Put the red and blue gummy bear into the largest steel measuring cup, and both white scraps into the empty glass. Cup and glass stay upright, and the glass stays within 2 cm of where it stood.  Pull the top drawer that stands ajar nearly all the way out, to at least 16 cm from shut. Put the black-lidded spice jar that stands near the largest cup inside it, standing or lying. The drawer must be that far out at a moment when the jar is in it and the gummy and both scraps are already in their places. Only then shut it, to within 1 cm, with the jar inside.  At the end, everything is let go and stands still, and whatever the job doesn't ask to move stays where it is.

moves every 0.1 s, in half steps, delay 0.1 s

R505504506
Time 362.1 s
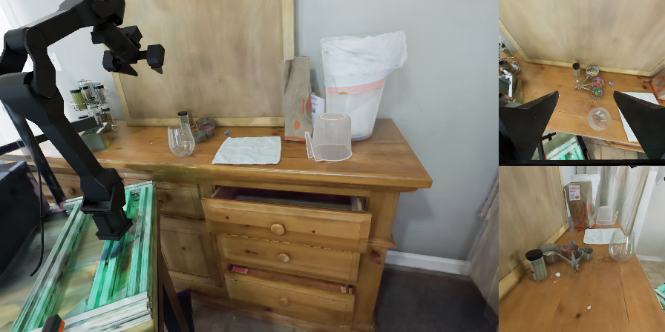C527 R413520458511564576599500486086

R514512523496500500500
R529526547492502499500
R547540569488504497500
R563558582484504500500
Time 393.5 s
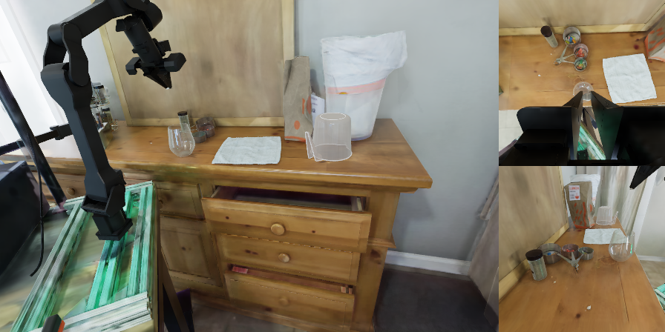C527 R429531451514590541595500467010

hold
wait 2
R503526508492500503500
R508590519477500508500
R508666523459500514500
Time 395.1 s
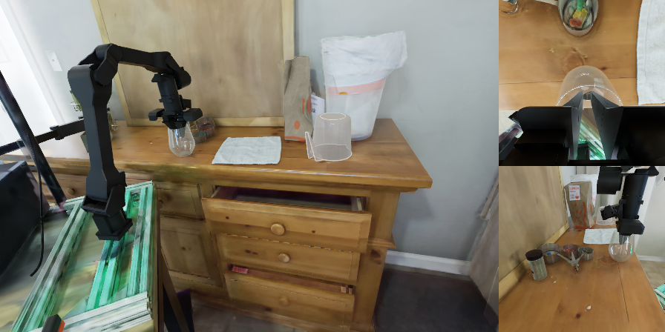C527 R429575452501600504594500467012

R500500500500500500505
hold
hold
hold
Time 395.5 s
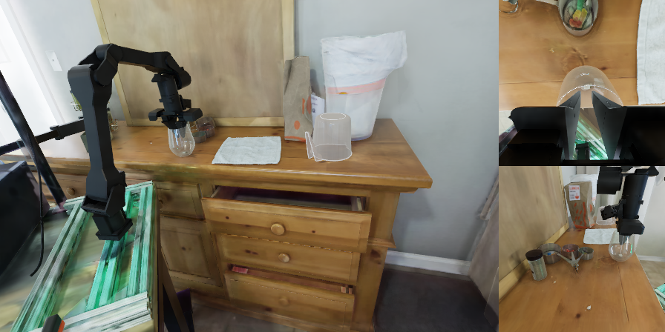C527 R429575452501600504594500467017

R500468498
R498434496502500500500
R488418505506496497500
R479424512508492497500
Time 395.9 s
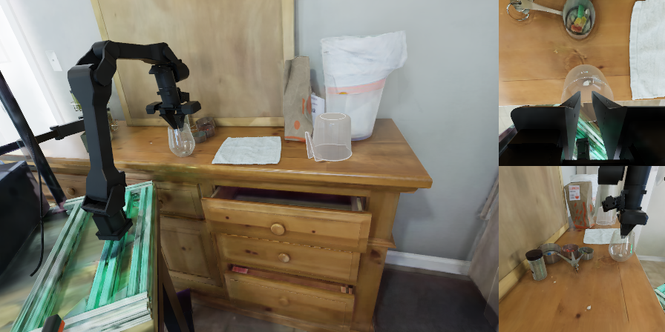C527 R428565452502600506595500468017

R465438530512486497500
R454452541516482496500
R469474529510488497500
R489492509
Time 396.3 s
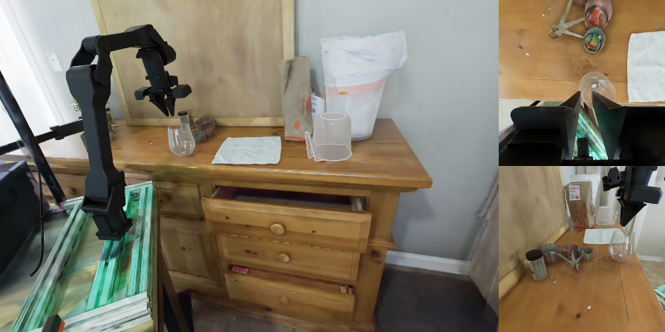C527 R421555458503599515597500478017

hold
hold
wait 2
R490512519500496500500
R457540569502484500500
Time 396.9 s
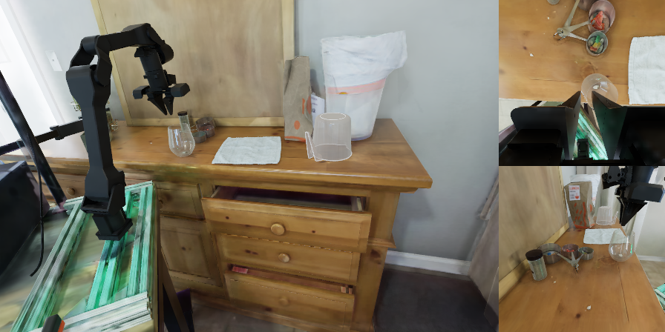C527 R420556459503599515598500478017

R408580620502468500500
R360614645502458500500
R335630634502458500500
R343620599504464500500
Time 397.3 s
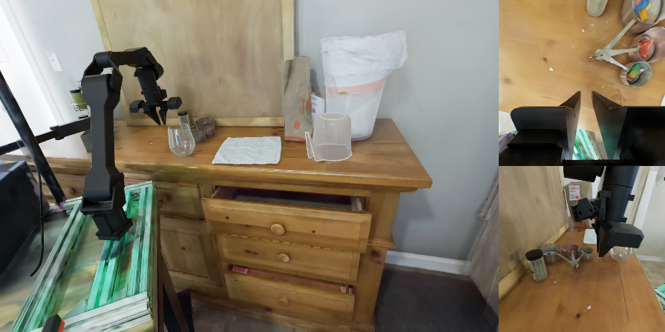C527 R396577484499599516600500504017

R391582556502476500500
R454536521500490500500
R494506505
hold
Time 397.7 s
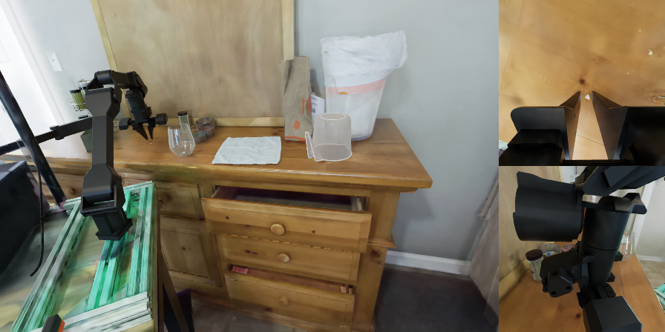C527 R382587491497599516599501514017

hold
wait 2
R500504498500490500505
R500506498500482500505
R502506498500484500500
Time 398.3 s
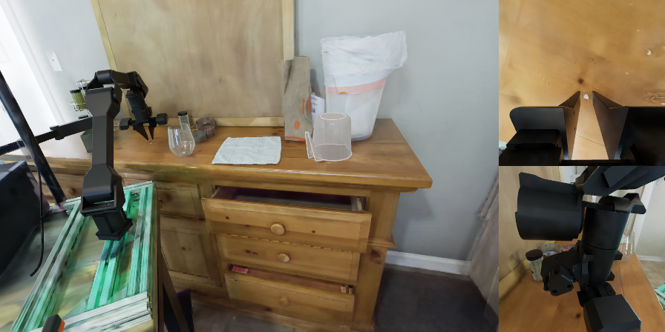C527 R382588490496599516598500520021

R502506498500484500500
R502508498500482500500
R502506498500484500500
R502504498500494500500
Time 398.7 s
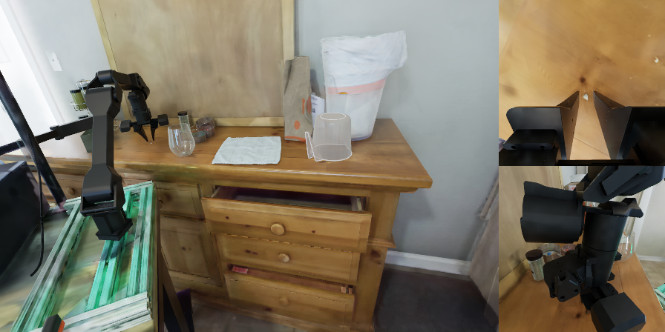C527 R382589490494599516595501531021

R502506498
R500510496
R500508496
R502508498
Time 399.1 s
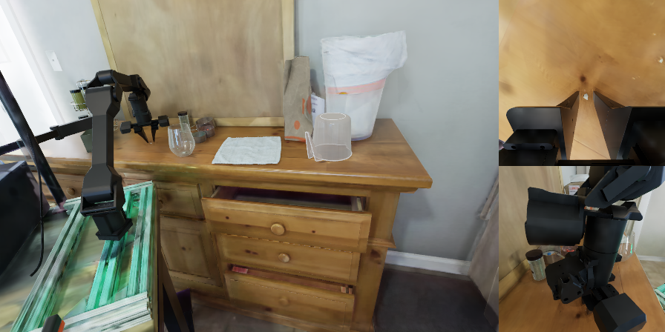C527 R382591489494599516595501531021

R502508498
R504510496
R504510496
R500500500
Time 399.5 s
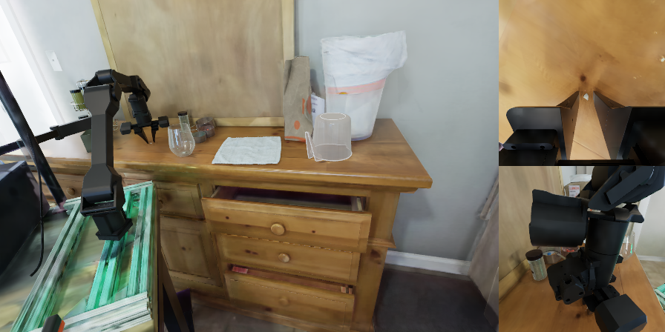C527 R382591489494598517595500531021

R500500500500500500500
hold
hold
hold
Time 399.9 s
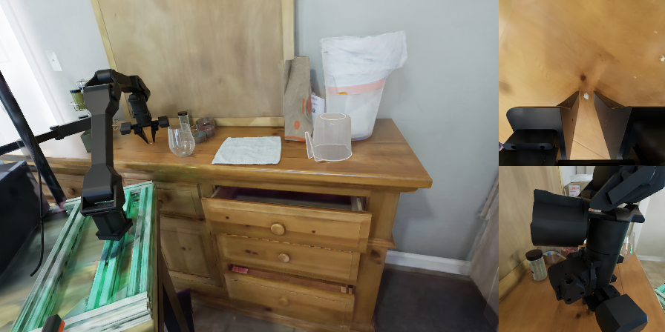C527 R383591489494598517595500531021

R500502500500500500495
R500504500500500500495
R500504500500500500494
R498502498500500500495
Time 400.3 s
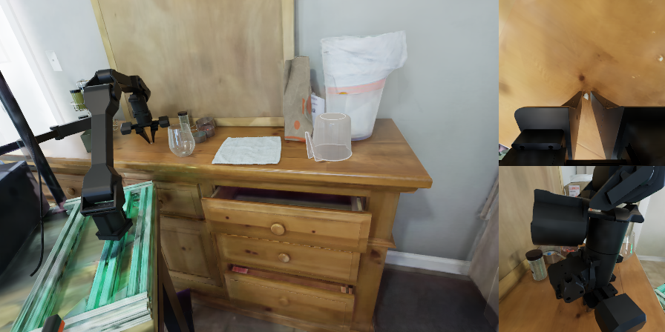C527 R383591489494598517595500531014

R500500498500500500495
R500500500500500500495
R498502500498500500495
hold
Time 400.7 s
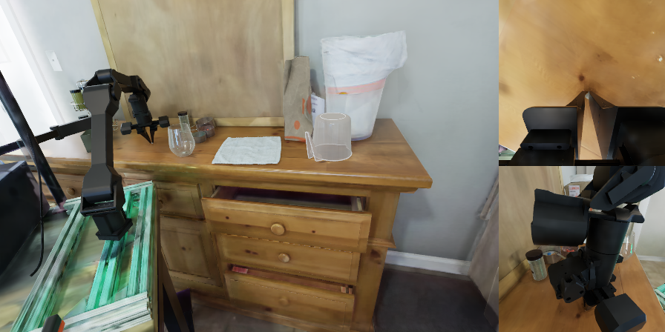C527 R383591489494598517595500531004

hold
hold
R500502498500500500507
R524472479500508500500
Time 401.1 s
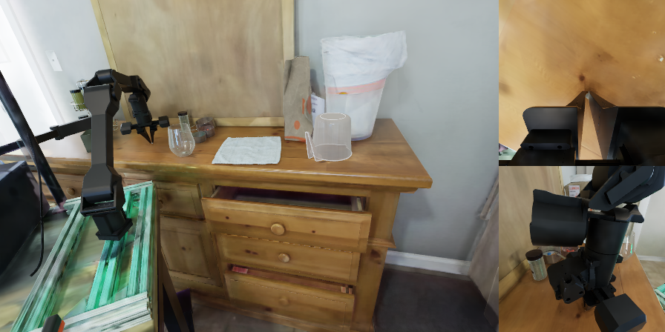C527 R383591489494598517595500531004

R546446461500516500500
R565432451502524500500
R569436447502528500500
R569442447502528500500
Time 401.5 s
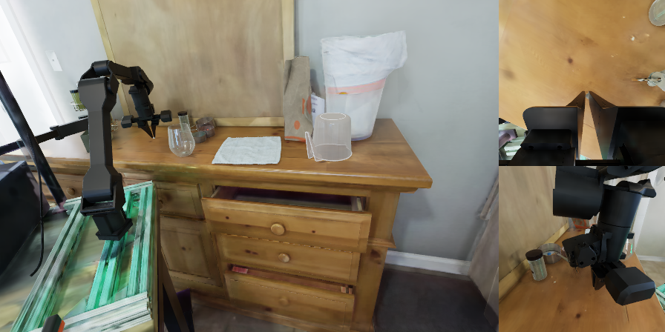C527 R393580480496598517598501518004

R569442447502528500500
R571442444502528500500
R568442443502528500500
R571440444502528498500
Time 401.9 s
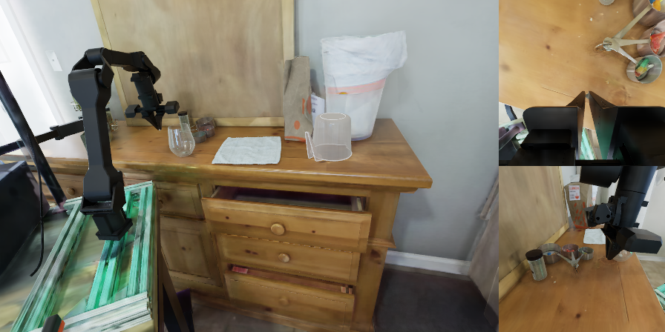C527 R406569469499598519600501498004

R571440444502528498500
R571440444502528498500
R570440442502528500500
R568440443502528500500
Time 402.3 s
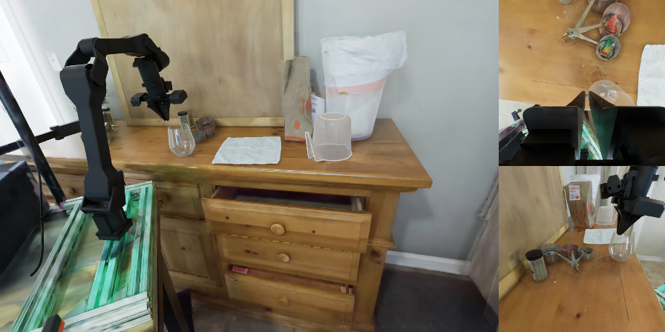C527 R420558458503598519598501479004

R567440445502528498500
R541464468502518498500
R515486488502506498500
hold
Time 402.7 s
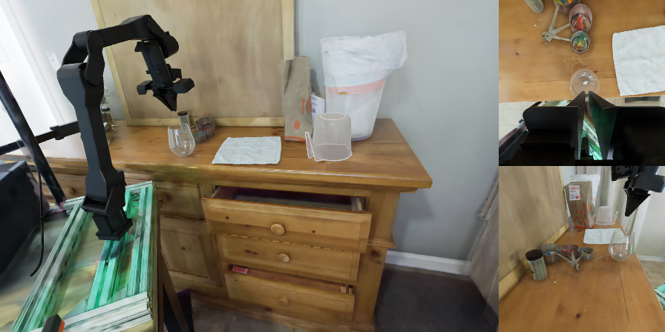C527 R428551451506598518594500467004

R502496500
R502496500
R502496498
R502496498
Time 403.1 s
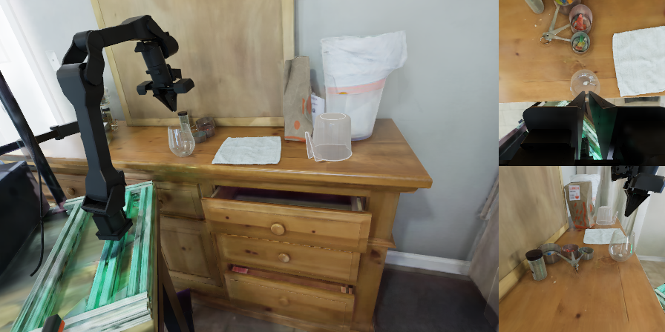C527 R428551451506598519594500467004

hold
hold
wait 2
R503532506494500503500
R505604512483500508500
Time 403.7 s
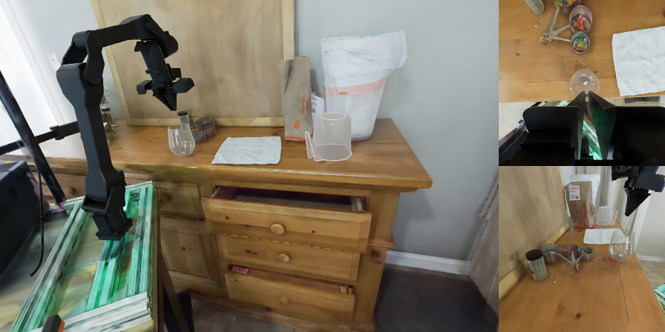C527 R428552451506598518594500467004

R505660506475500511500
R502640496477500508500
R497566494490500503500
R500512500
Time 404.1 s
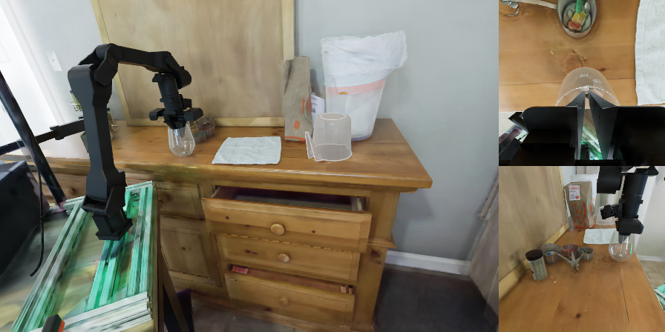C527 R429577451501600504594500467004

hold
hold
hold
R500498500500500500514
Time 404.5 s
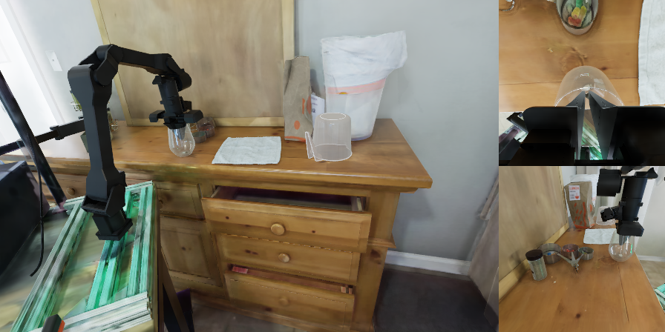C527 R429576452501600505594500467004

R500498500500500500508
hold
hold
hold
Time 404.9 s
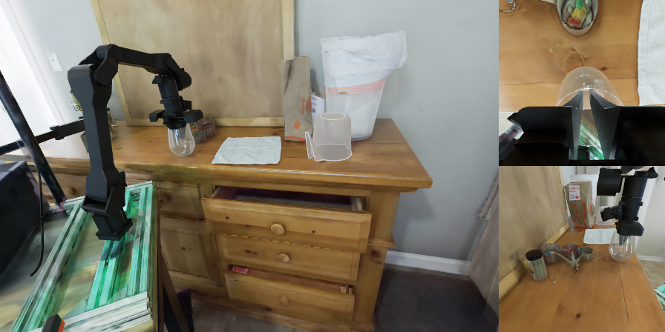C527 R429576452501600505594500467010

hold
hold
R500462496
R499424494
R508412485504504500500
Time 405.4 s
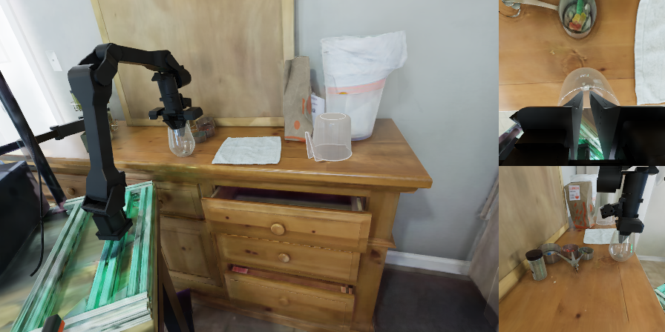C527 R429569451501600505594500467010

R517420472506510497500
R514454482506508497500
R504484496
R500502500
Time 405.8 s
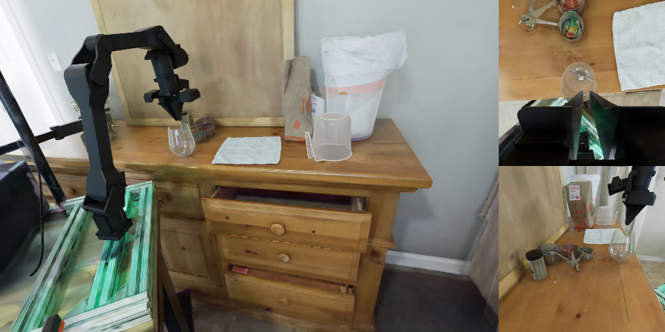C527 R431558448503600508593500463010

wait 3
R504502500
R521506494502504500500
R547510487506508501500
R568514479510512501500
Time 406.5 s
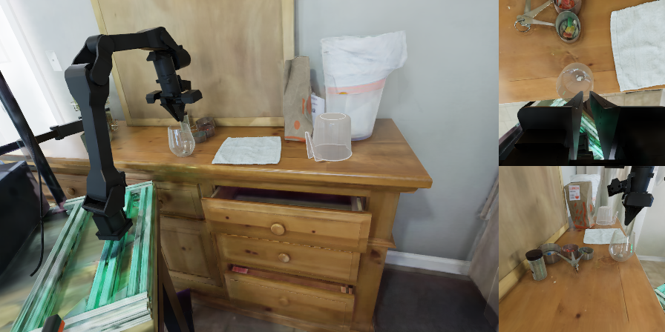C527 R436560447503600509592501460010

R585518469514516501500
R600522455516520498500
R608524440518522496500
R611524426519522492500
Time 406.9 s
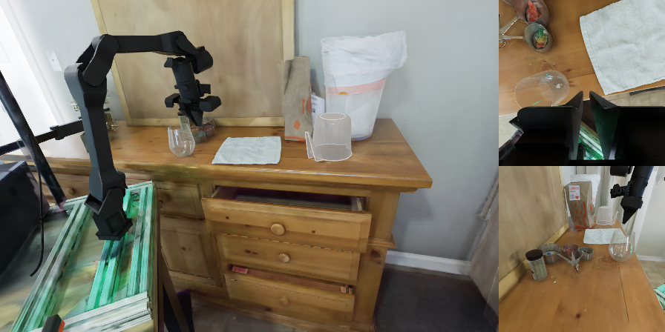C527 R455564439505598519586505449010

R609524410519524490500
R604526399517524488500
R593524390517524486500
R582522385514522482500
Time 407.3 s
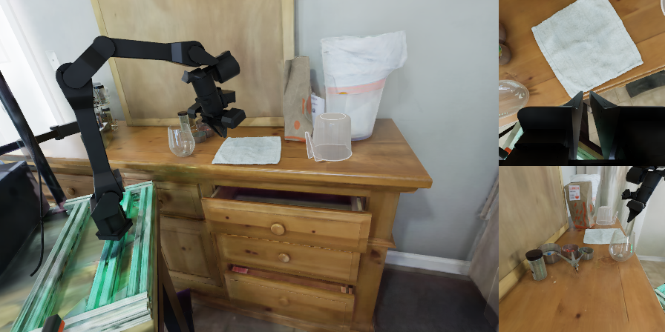C527 R476570419517594530576507436010

R568520384512522481500
R553520390508520483500
R540516401507518485500
R526512419503514488500
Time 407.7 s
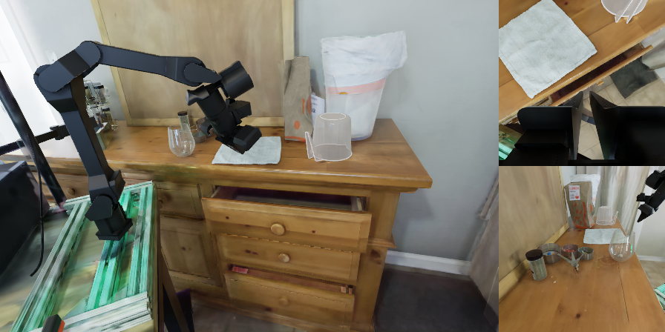C527 R488573397532589532566503425010

R516510438501510490500
R508506463501506494500
R505502485
hold
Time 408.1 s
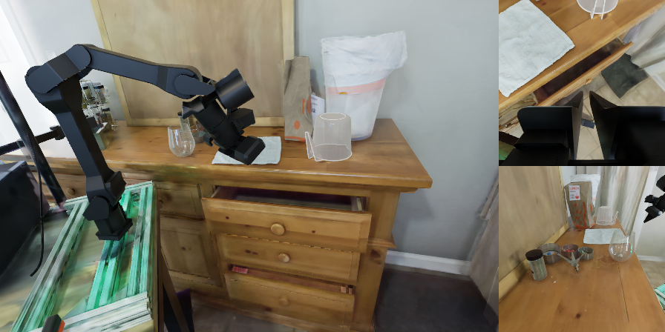C527 R490575389538587531563501422010

hold
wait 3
R504506500498496500500
R516522500496490500500
R530546501494480503500
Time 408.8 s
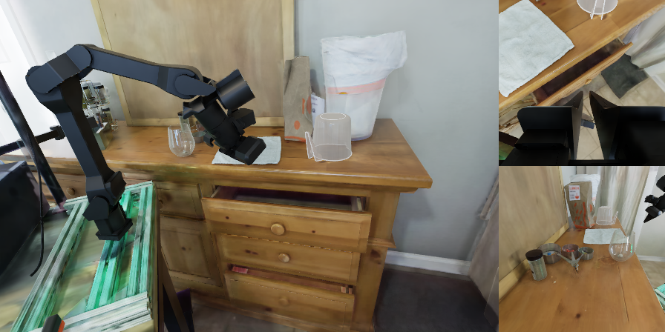C527 R491576389537587532565500424010

R542572502492470505500
R549592503490464505500
R549610503490460505500
R544620499490458505500
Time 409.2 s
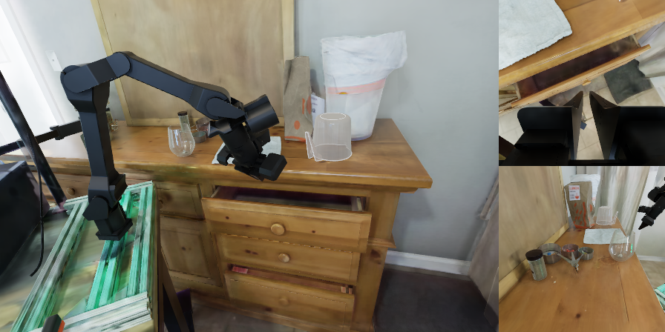C527 R500594389526590534581499441010

R536624498492458505500
R526620497496460504500
R516608498498466502500
R508584499498474502500
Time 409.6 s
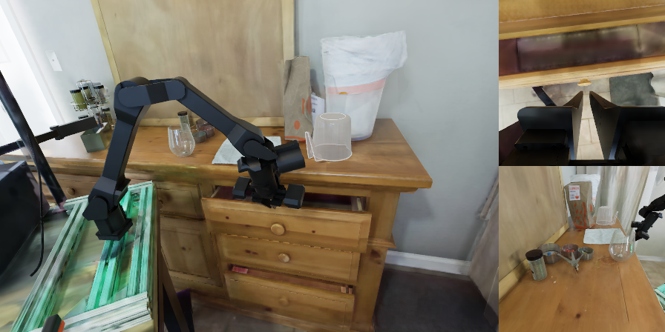C527 R505618389513592537594500466010

R502554500500484502500
R502520500500494500500
R500504500
hold
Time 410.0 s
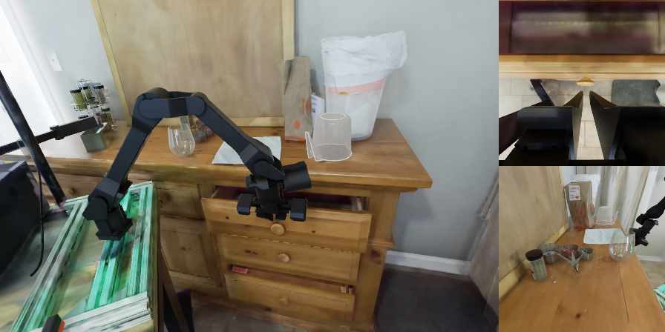C527 R505625389510592538596501472010

hold
hold
R502512504500500500540
R503520510500500500540
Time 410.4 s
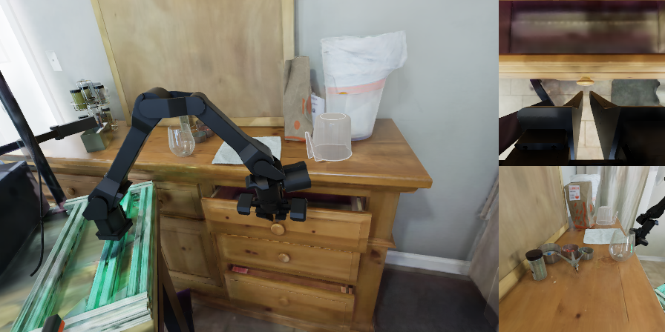C527 R505625389510592538596500472024

R503524512500500500540
R503522510500500500521
R503520508500500500509
R503518506
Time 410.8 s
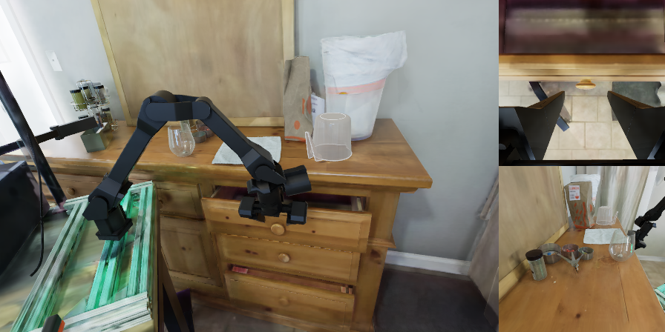C527 R506630391510592538596501472067

R503514506
R503514506
R503512506
R502512504
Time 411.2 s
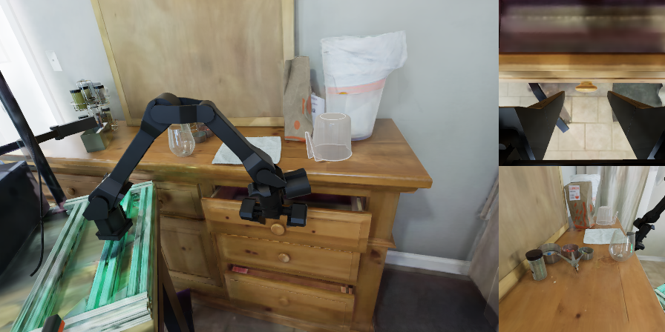C527 R506632392510592538596501472067

R504512504
R502510504
R502508504
R502508504
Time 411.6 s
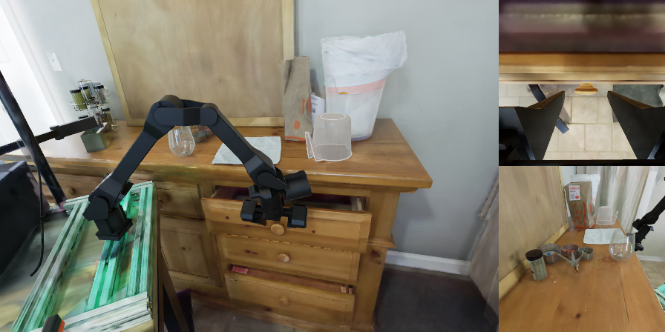C527 R506634393510592538596500472067

R502510504
R502510504
R502508504
R500508504
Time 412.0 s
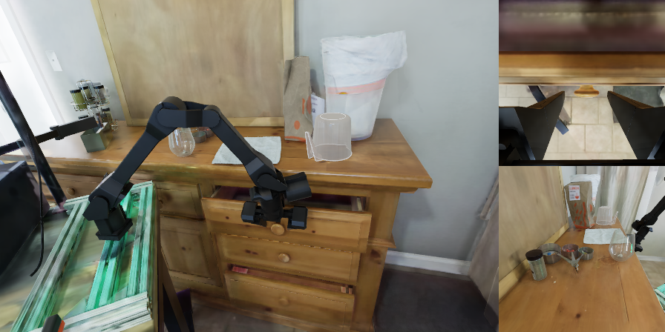C527 R507636394510592538596501472067

R502508504
R502508502
R500508502
R500508504
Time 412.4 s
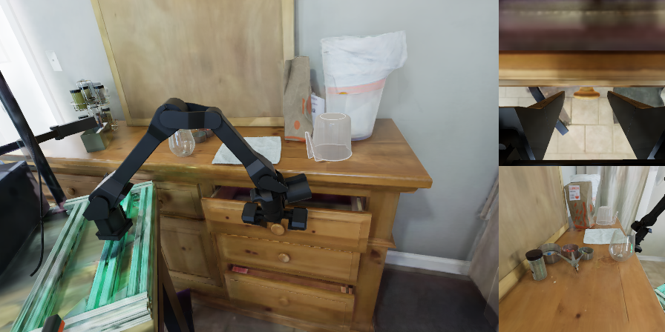C527 R507637394510592538596500472067

R502506502
hold
hold
hold
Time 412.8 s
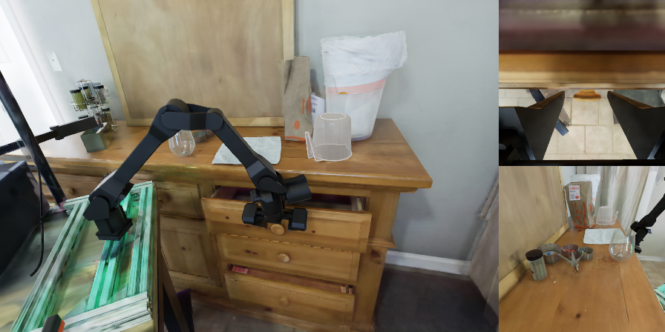C527 R507638395510592538596500473067

hold
R500500500500500500466
R500500502502500500466
R500500500500500500480
R500500500500500500494
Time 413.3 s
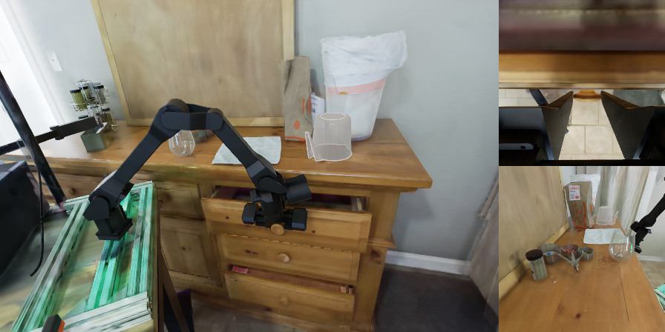C527 R507638395510592538596501473040

R500500500500500500494
R500500500500500500494
R497500488500500500504
R494500477
R491500469
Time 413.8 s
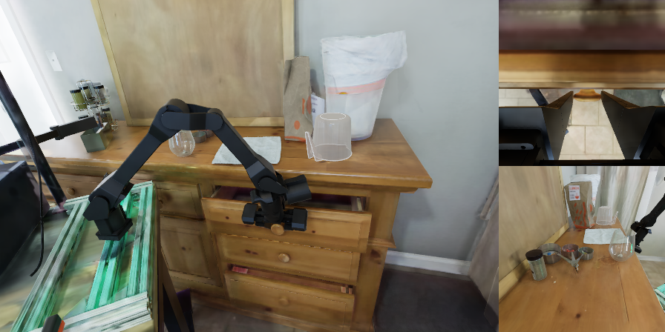C527 R507638393510592539596501473040

R492500467
R491500469
R493500473500500500490
R491502471500500500504
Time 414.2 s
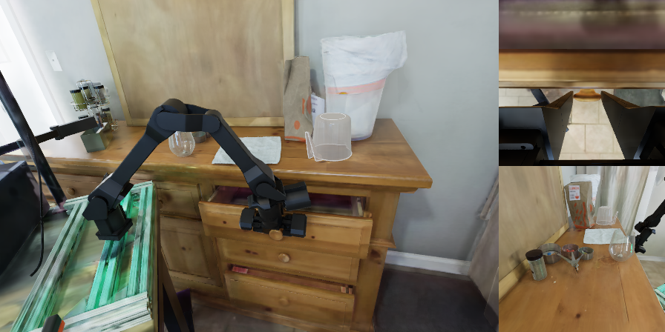C527 R505638388510592539596501473040

R493500471
R491500471
R493500471
R493500473
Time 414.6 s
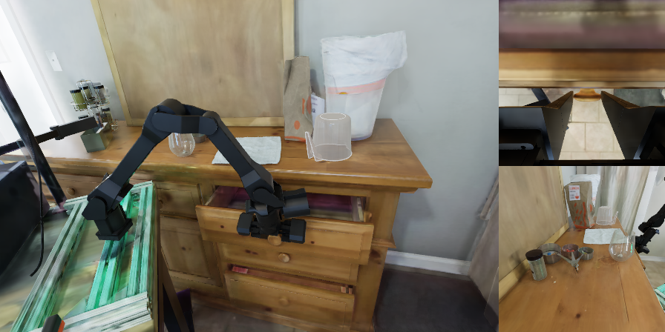C527 R503638383510591539596501473040

R494500477
R494500479498502500490
R494500481
R494500483500500500504
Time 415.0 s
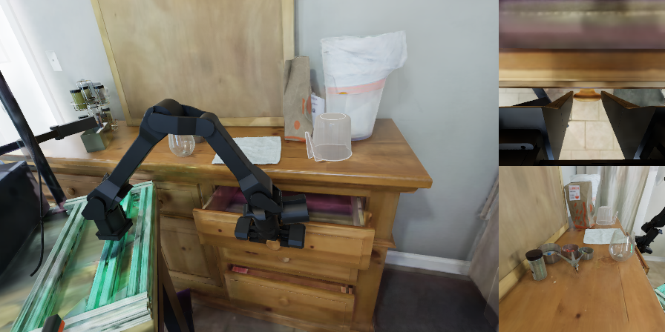C527 R502638379510592539596501473039

R496500482
R496500482
R496500484
R497500488
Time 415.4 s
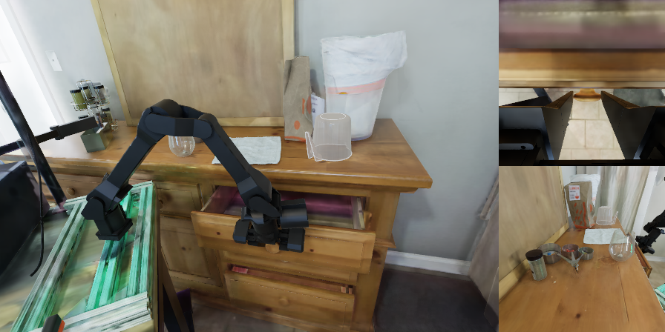C527 R501638376510591539596501473040

R497500488
R499500488
R497500488
R497500488
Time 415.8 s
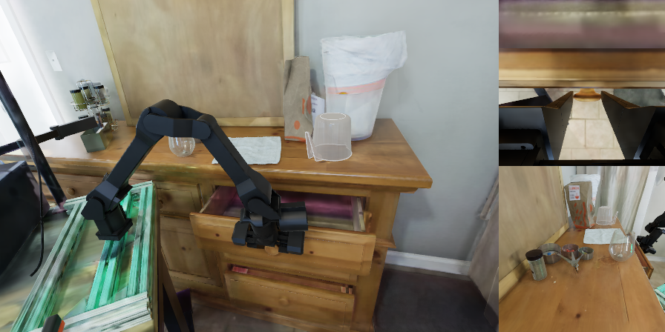C527 R501638374510591539596501473040

R497500488
R499500488
R497500488
R497500490
